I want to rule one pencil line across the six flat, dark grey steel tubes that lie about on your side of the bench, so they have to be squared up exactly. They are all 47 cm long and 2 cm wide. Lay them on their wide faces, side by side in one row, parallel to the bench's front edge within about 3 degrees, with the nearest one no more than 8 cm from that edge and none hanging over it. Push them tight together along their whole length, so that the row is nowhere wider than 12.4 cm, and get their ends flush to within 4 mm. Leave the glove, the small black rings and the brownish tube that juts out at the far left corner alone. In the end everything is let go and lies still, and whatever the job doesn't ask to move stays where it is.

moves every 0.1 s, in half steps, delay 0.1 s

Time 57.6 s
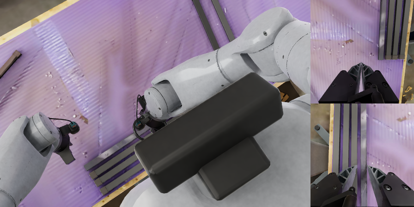C579 R490777288477596485448501586029e554655307 L430769275507600505555500416000e422646220

R586478582502560496509
R594496584502566496500
R599506583501568498500
R597506582499568497500
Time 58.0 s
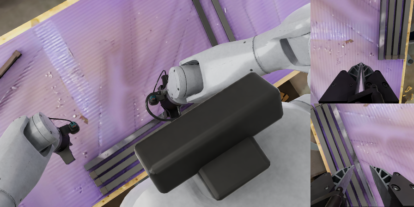C579 R500772301474596495482500598040e570652310 L430769275507600505555500416000e422646220

R597508582499566497500
R593506582501566498500
R597506582502566496500
R597504582500566496500
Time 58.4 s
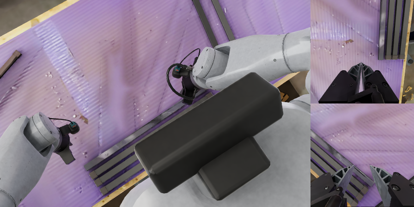C579 R519773319474596509536501593040e584650305 L430769275507600505555500416000e422646220

R595504582501568498500
R592504583501568498500
R590506578499564497500
R586504578501562498500
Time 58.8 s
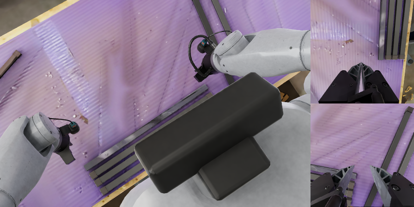C579 R536774335482597519576502565040e590649302 L430769275507600505555500416000e422646220

R571502563502550496500
R557502547501538498500
R530500529500522500500
R517502515501512498500
